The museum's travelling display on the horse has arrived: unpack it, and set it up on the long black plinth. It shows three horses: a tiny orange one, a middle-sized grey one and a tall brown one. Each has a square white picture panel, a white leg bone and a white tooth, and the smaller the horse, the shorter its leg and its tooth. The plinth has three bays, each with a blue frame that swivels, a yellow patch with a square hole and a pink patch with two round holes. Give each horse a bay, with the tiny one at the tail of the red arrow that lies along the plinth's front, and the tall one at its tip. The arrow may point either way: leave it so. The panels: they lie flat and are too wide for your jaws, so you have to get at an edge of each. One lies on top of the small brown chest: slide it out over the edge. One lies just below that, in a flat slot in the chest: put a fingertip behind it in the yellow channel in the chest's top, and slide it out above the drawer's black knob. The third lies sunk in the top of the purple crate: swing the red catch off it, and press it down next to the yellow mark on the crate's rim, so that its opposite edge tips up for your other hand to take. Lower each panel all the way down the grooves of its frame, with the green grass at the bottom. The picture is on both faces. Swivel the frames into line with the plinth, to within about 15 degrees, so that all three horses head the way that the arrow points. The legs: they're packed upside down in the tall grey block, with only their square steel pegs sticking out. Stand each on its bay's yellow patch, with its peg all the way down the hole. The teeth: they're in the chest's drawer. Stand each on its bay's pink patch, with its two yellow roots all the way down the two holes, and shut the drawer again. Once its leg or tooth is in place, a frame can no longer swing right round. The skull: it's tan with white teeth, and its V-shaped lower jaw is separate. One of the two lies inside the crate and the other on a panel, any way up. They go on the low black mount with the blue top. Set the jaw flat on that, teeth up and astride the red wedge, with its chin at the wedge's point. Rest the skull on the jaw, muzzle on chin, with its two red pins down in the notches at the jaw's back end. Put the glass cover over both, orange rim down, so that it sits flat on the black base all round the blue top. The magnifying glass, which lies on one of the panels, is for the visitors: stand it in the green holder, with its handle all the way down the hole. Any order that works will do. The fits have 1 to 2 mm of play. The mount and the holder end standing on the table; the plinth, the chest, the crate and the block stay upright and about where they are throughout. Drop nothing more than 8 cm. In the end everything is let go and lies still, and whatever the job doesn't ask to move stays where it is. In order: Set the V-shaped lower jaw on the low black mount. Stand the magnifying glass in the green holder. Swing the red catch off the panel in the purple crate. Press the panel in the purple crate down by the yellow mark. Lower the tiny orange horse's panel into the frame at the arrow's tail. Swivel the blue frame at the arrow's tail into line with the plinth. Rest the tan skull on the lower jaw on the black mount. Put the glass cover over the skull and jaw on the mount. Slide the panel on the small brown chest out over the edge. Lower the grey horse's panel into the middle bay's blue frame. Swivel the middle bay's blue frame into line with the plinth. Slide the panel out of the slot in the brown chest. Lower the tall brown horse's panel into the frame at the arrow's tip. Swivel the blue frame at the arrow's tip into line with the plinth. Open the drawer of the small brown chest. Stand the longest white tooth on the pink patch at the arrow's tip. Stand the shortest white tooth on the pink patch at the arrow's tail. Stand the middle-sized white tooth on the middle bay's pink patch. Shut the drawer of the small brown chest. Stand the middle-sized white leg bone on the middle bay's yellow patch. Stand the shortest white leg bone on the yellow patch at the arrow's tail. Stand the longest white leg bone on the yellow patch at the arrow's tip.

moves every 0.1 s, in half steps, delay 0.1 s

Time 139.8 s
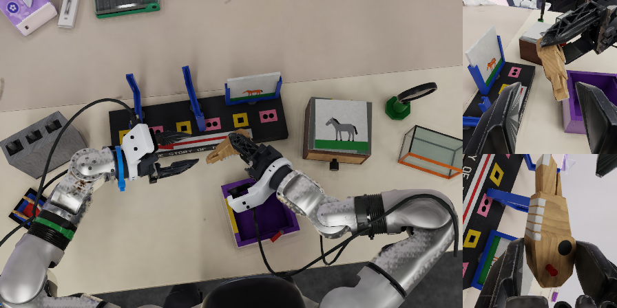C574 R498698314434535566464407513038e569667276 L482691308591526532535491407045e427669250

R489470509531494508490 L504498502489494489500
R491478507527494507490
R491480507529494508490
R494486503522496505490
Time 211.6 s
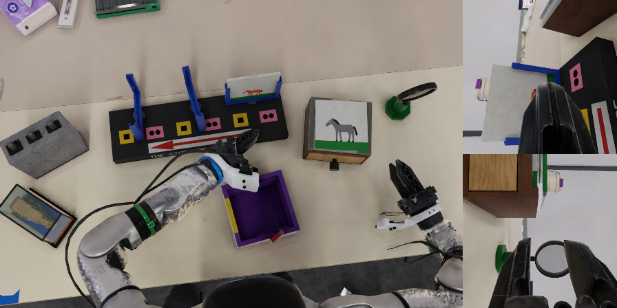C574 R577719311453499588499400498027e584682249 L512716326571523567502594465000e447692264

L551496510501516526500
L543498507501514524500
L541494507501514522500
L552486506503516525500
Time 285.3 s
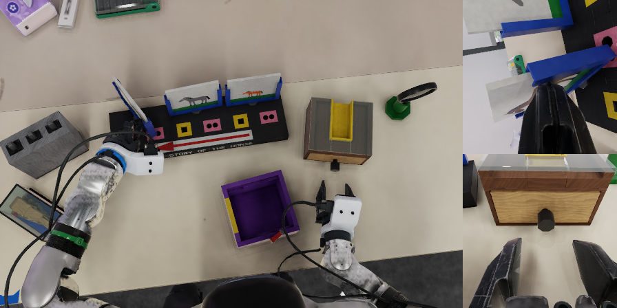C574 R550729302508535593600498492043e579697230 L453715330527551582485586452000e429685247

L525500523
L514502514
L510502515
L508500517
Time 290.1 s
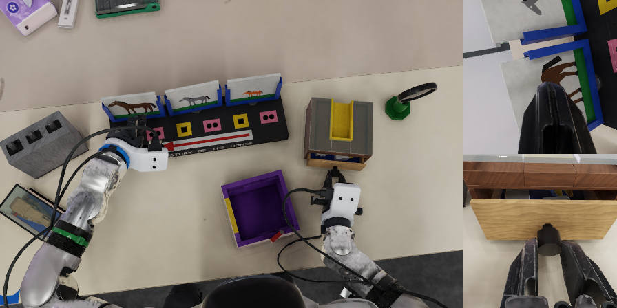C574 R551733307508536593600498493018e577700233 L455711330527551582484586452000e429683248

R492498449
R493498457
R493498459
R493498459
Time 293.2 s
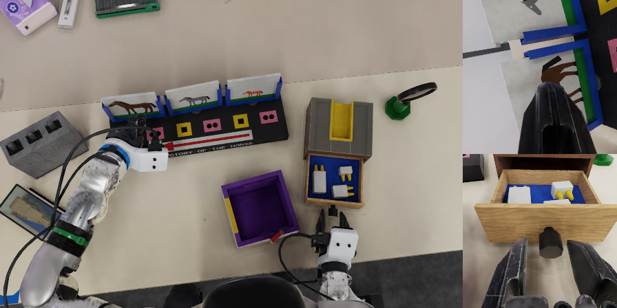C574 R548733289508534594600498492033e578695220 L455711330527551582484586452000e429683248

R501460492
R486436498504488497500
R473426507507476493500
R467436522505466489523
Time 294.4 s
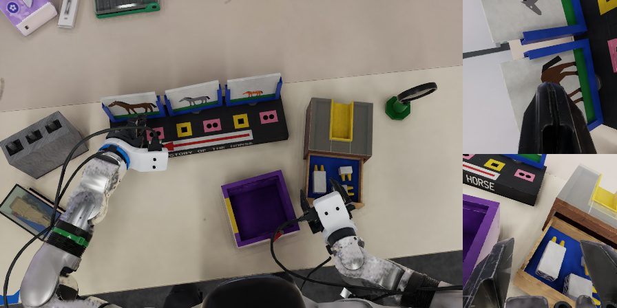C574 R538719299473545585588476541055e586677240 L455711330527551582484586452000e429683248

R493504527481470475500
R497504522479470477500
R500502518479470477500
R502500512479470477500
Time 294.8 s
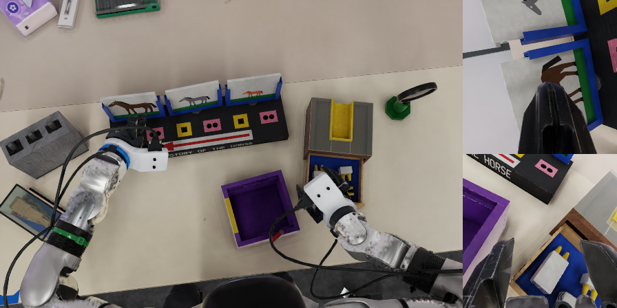C574 R535720303464559572574471561055e586672246 L455711330527551582484586452000e429683248

R503496508479470477500
R507498505479470477500
R512498503479472477500
R516496502479472475500
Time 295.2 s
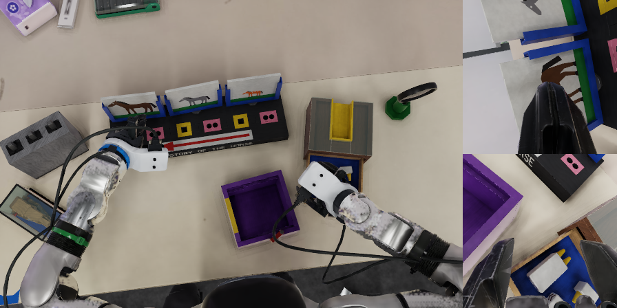C574 R534720303458573555555473579055e585669251 L455711330527551582484586452000e429683248

R518494504479472473500
R522494505477474473500
R526496503477476471500
R530500504478480469500
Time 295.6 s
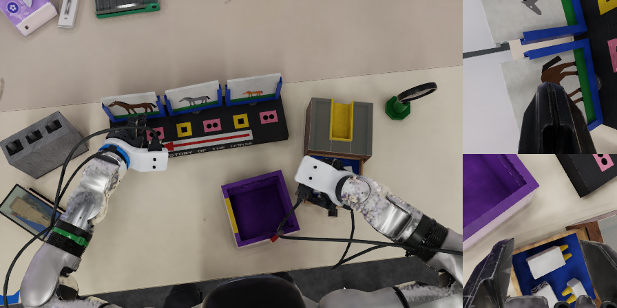C574 R535719302460585535534478591055e583669256 L455711330527551582484586452000e429683248

R528500503478480469500
R528500505480482469500
R527500507480482467500
R525502509480484465500
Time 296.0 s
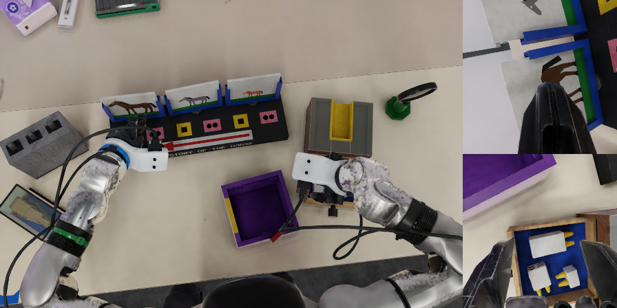C574 R538720300472595516516488598055e580669263 L455711330527551582484586452000e429683248

R525504513482484464500
R524506517486488466500
R522504521492490469500
R517500522495492473500
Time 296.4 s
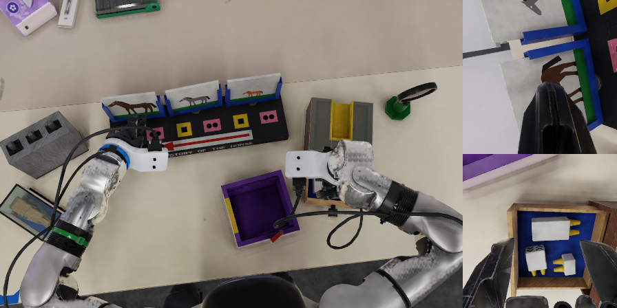C574 R542722301491600501503499600055e575669270 L455711330527551582484586452000e429683248

R511496522500496484500
R506492519505500493500
R500488516508502499500
R496484518508500501500
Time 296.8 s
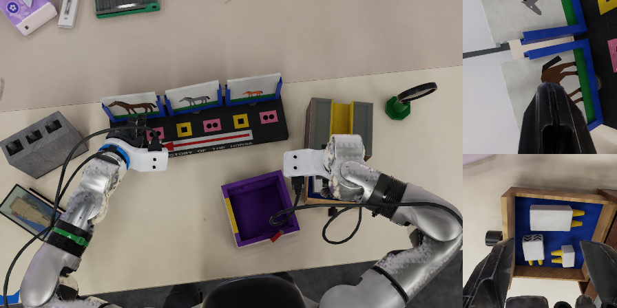C574 R544723301502600497500503600055e573669273 L455711330527551582484586452000e429683248

R496484518508500503500
R496484518508500503500
R496488516508502503500
R497490512
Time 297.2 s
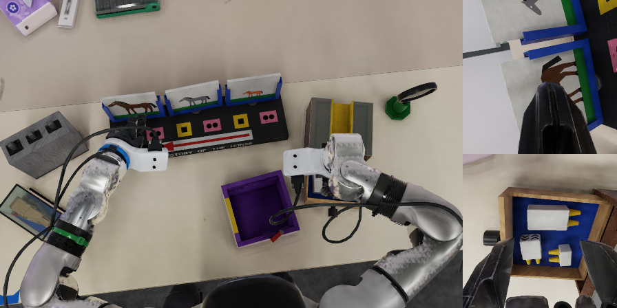C574 R544722302501600499499501600055e573668273 L455711330527551582484586452000e429683248

R499494506
R500496504
hold
hold
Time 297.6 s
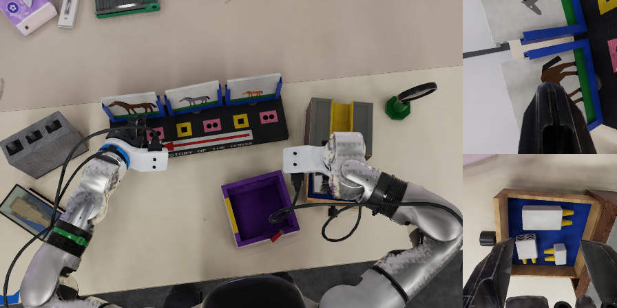C574 R543721303500600501500499600055e573668273 L455711330527551582484586452000e429683248

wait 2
R500518498
R500534498
R500532498
R498524500
R498520500
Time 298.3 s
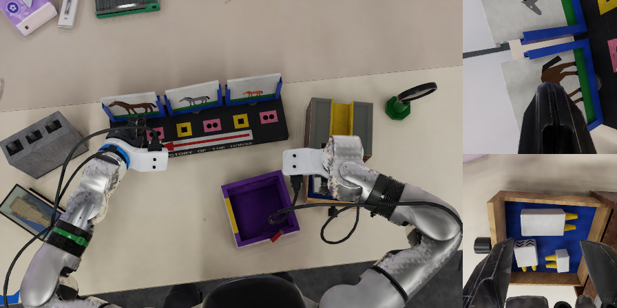C574 R544725303501600501501499600055e572670273 L455711330527551582484586452000e429683248

R498522498
R500522498
R500514498
R500514498
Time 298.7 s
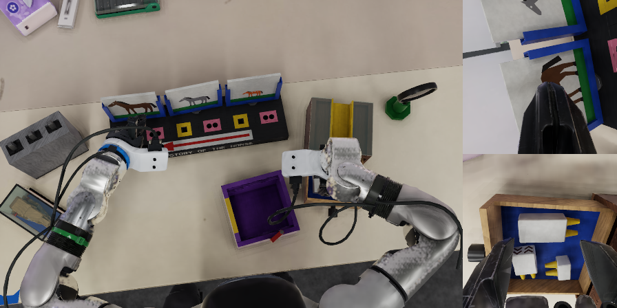C574 R544728303500600502501498600055e572672273 L455711330527551582484586452000e429683248

R498516498
R499516496
R500518496
R500518496
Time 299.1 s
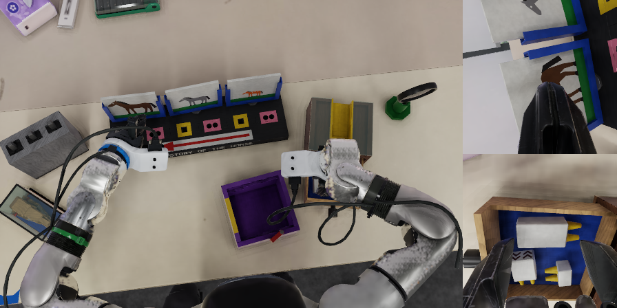C574 R543730304500600502501498600055e572673273 L455711330527551582484586452000e429683248

R500516496
R499512496
R501508494
R499506494496498498460
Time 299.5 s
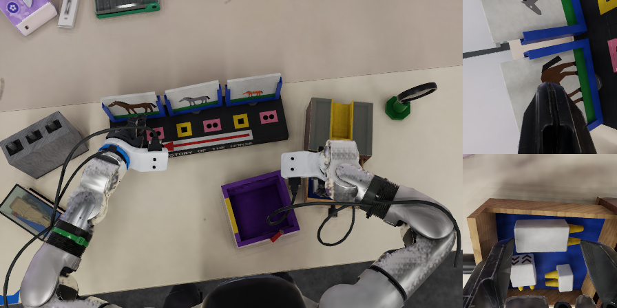C574 R543732304500600502501498600055e572674273 L455711330527551582484586452000e429683248

R501504494496498498460
R500504496496498498460
R501504494498500500460
R501504494498500500460
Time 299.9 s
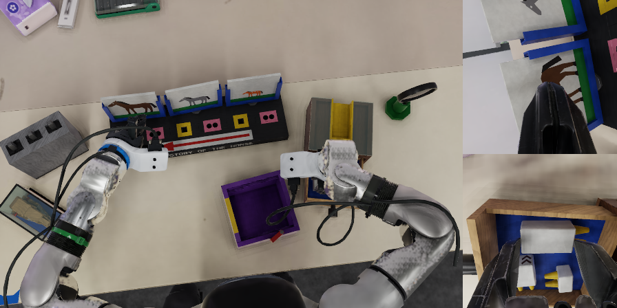C574 R543732304501600502500498600044e572674274 L455711330527551582484586452000e429683248

R500504496
R500504496
R500504496
R500504496
R500504496
R500504496
R500504496
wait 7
R500480496 L520492488503506488540
R500456496 L541486479509514475540
R498436498 L558476471515520464535
R496428503 L564470470517522460515
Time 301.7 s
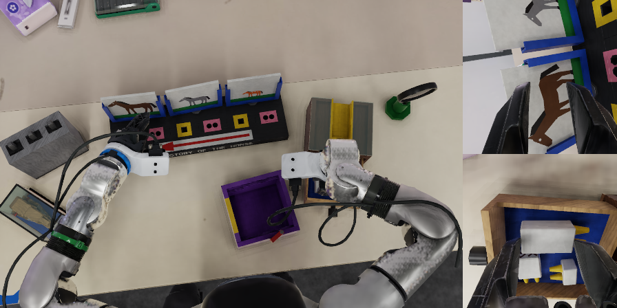C574 R544729303502600500501500600044e572672273 L458710328534546582489588454035e428684246

R496430501 L564466468517520460500
R496428501 L564466468517520460500
R471434504498500516490 L565466466517520460500
R447440503492502529490 L565468464517520460500
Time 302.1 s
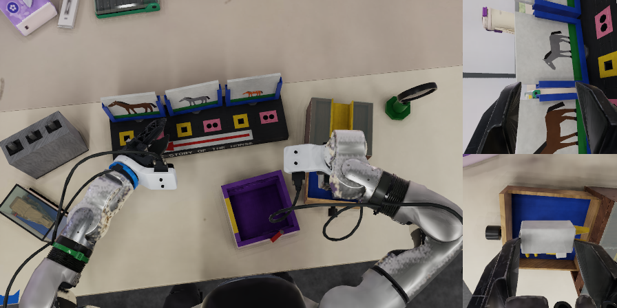C574 R543717303501600500500500600044e572666273 L468706322552529581505593463044e428687242

R433448508491502541490 L563468460517518458500
R430448513494504546490 L564466458515518458500
R432450516494506546490e491490507 L562466457515520458500
R432450516494506546490e491490509 L560464455515520458500
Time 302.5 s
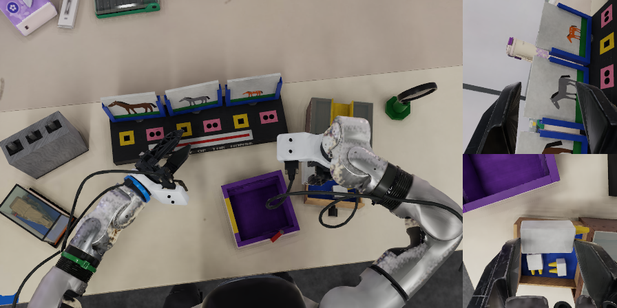C574 R533710303480598493502508600044e571665274 L478702316564508577523593471044e429691239

R434452514492504545490 L558466453513520457500
R436454512492504545490 L559470449511518459500
R436450514494504546490 L561470445513520459500
R438448514494504546490 L561470443513520461500
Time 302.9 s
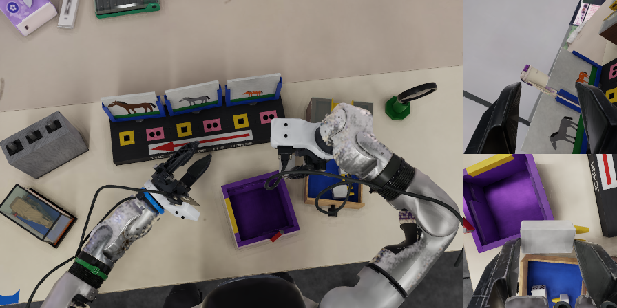C574 R523705304456589487503515599044e569666276 L487696309570485570544587475044e432696238

R438446514494504546490 L543480459507514475500
R437446516494506546490 L523490477503508488500
R458458513498504532490 L509498489500504496500
R464460512499504528490 L509502491
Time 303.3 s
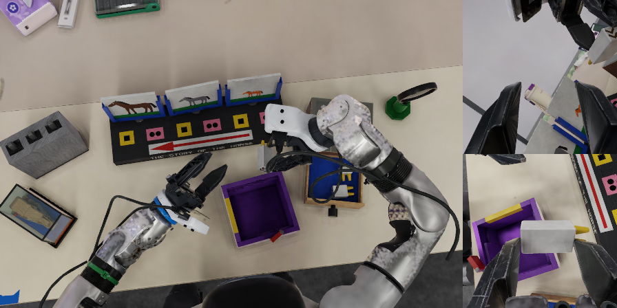C574 R513699306436575484502522597044e567669278 L492692304571473565553582477044e434699237

R465460510499502528490 L509502493
R461460509496502530490 L507502493
R473466509500500520490 L505502495
R479468507502500518490 L505500495
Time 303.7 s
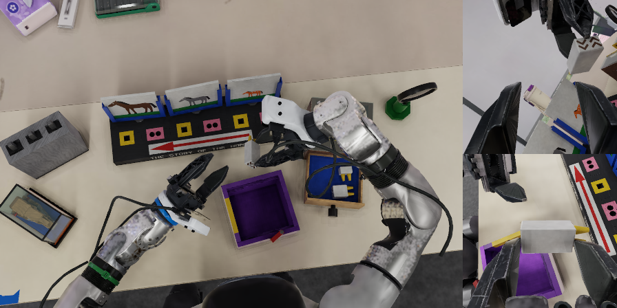C574 R508696307426565482500527596044e565671279 L493693303571472564553581476044e434700237

R481470508502500516490 L502500496
R477468507502500518490
R479470505502502516490
R481472506502502516490
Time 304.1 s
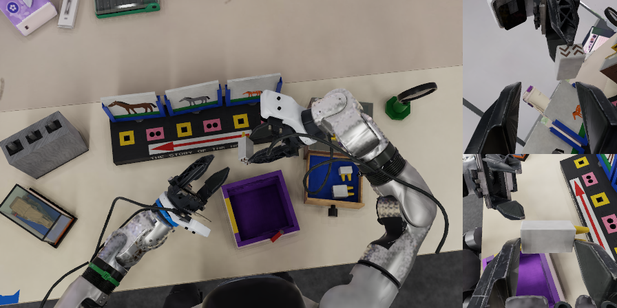C574 R505693308421559482500529596044e564672280 L493693303572472564553581476044e434700236

R481472506502500516490
R481472506502500514490
R487474504503500510490
R494478503503500506490
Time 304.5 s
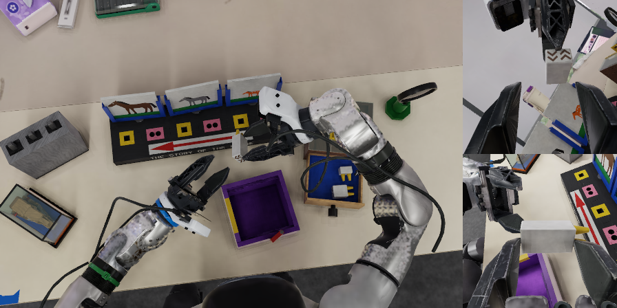C574 R502692308418554482499530595044e563673280 L493693303572472564553581476044e434700236

R496482501503498504490
R496482501503498504490
R494482501503498504490
R494482501505498505490
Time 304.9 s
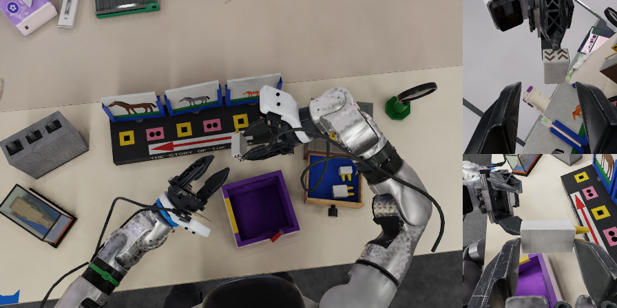C574 R502691308417553482499531595044e563673280 L493693303572472564553581476044e434700236

R496484500505500505490
R498488500
R498494500
hold
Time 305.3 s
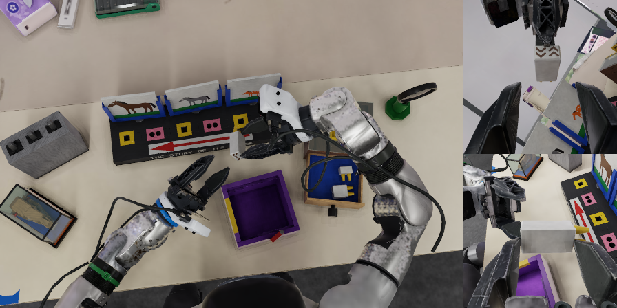C574 R502689308416552483498528596044e563673280 L493693303572472564553581476044e435700237

hold
L512494514
L523490523500500498500
L527490528
L519498523
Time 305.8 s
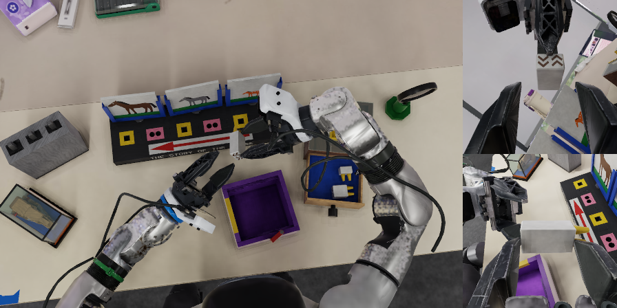C574 R502689308416552483498528596044e563673280 L496691305572470563554580476044e436701239

L516500520
L514498518
L512498516
L510498515
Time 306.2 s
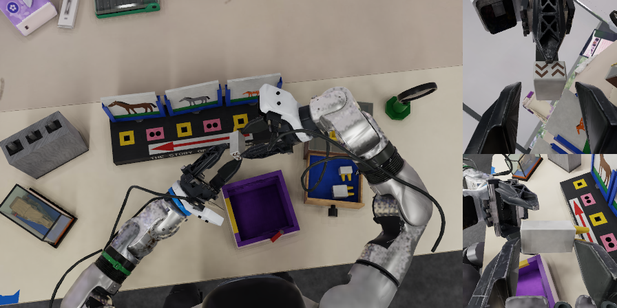C574 R502689309416552483498528596044e563673280 L499690307572471563554580476044e438702242

L512498516
L512498516
L509498511
L505500507
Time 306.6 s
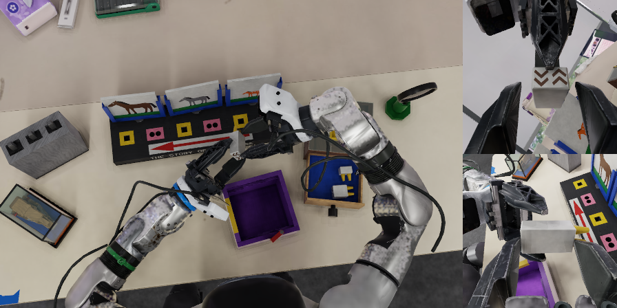C574 R502689309416552483498528596044e563673280 L501689309572471563554580476044e439703244

L501500504
L501498504500500500460
L501498504500500500460
L501498504500500500470
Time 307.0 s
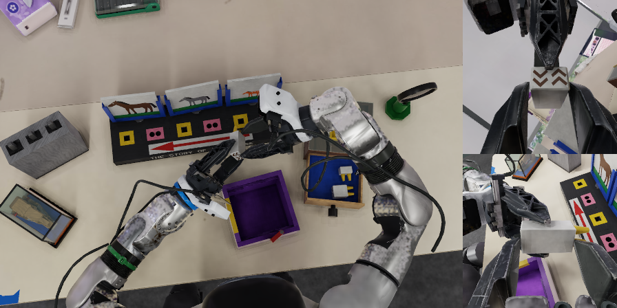C574 R502689309416552483498528596044e563673280 L501689310571471564554581476028e440703244

L502500502500500500476
L502500502500500500476
L500500502500500500476
hold
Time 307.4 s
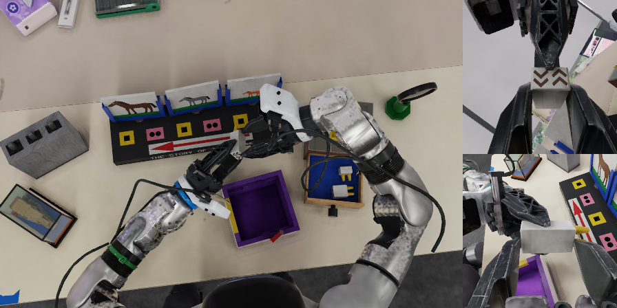C574 R502689309416552484498528596044e563673280 L501689310571471564554581476025e440703245

hold
hold
hold
R500500498498498500516
R500500498498498500516
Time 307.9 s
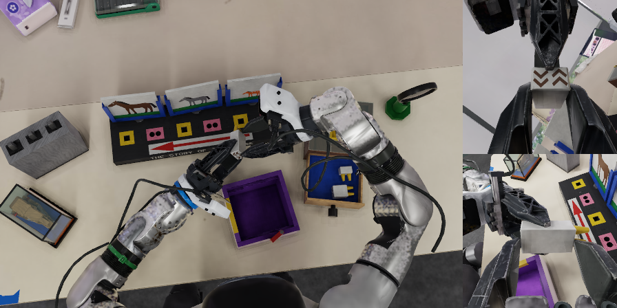C574 R502689309416552484499528596045e563673280 L502689310572471564554581476025e440703245

R500500498498498500514
R503500504
R503500504
R501500504
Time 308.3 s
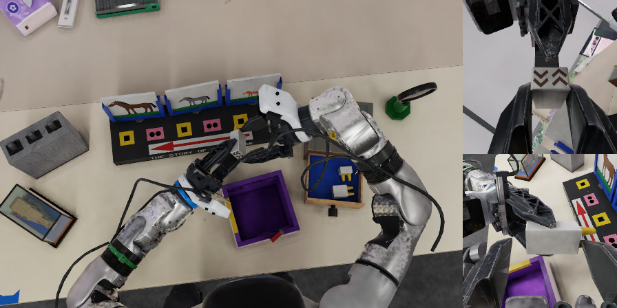C574 R501689308416551481497529596058e563673280 L502689310572471564554581476025e440703245

hold
R518500502
R532500502
R540512499513492494500 L485506506489492491490
R539526495524482489500 L472512515478482483490
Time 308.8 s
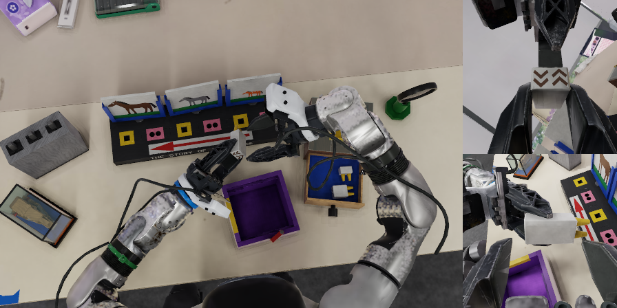C574 R505689309416552482497528596058e565672279 L501690310571471564554580475025e440703244

R537534493530476484478 L461514521470476478490
R535534492532472482478 L459512523470476478490
R533534494532472482487 L457514523470476478490
R533536494534472482500 L457514521468474478490
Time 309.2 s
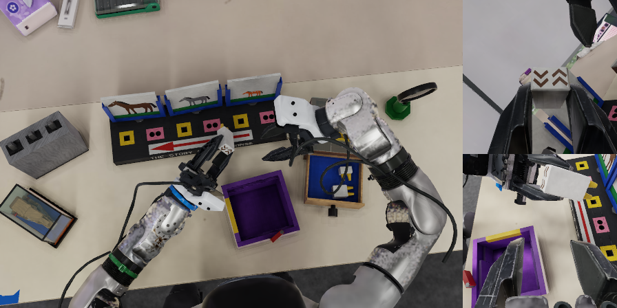C574 R511694308423562482487512598038e568672277 L495693314559476577567568471025e440705241

R533536494532472482500 L457516521468474478490
R533534492532472482500 L457516521470474478490
R533534494532472482500e516490486 L457520519470474480490
R535532494532470482500e516488484 L456520517470474480490
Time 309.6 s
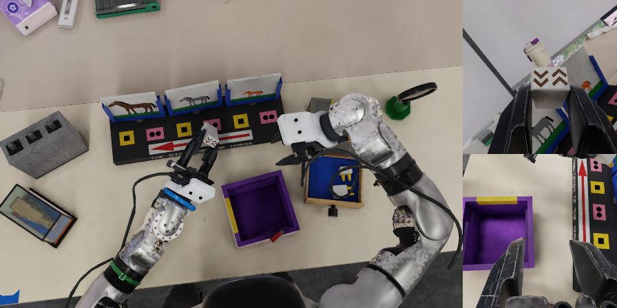C574 R517700307433573484472495596037e571672275 L487696317543485589580553471025e442706238

R535534494531470482500 L456522515468474480490
R533532494531470482500 L456522515468474480490
R535532494529470481500 L456522513470474480490
R535530494529468481500 L454524510470474480490
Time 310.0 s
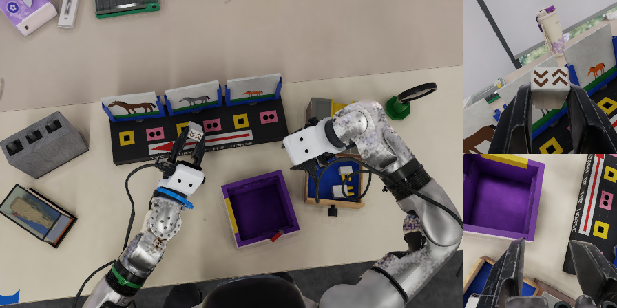C574 R524705307444582488455482587037e573671272 L480700320527498596590537476025e444708237

R535530494529468479500 L455526508470472482490
R539530495529470479500 L455526508468472482490
R537528495527468479500 L455526508468472482490
R537528495525468479500e509486489 L455524506470474482490
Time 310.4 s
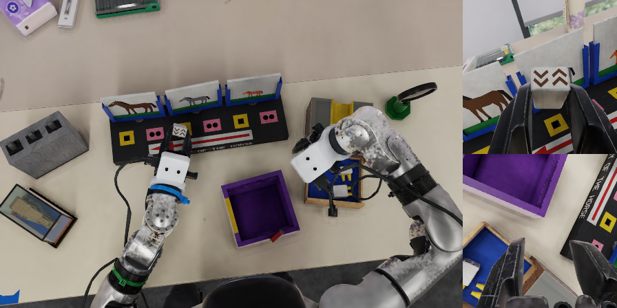C574 R530709306456590494437474573037e575670270 L472704322511513598597521486025e447710239

R537526497525468479500e507484489 L453528506470474484490
R539530495523468479500 L453530506470472484490
R537530495523466481500 L450536512468472484490
R539528495523466479500 L450544516468472484490
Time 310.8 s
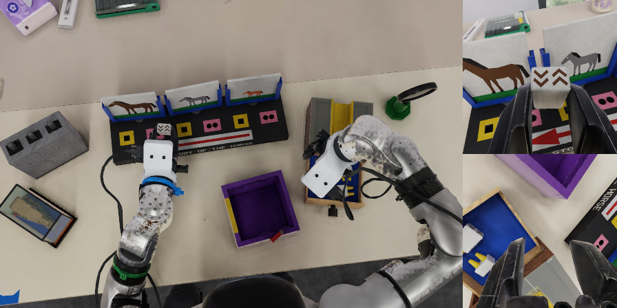C574 R536713306467595502422472556037e577668268 L464708324498530595600509500025e451711243

R541526497523468479500 L455560523466472486490
R539526497521468478500 L465572526466474486490e535494541
R525518497514478486500 L478554517475484491490
R525518497512478485500 L485538508486492498490
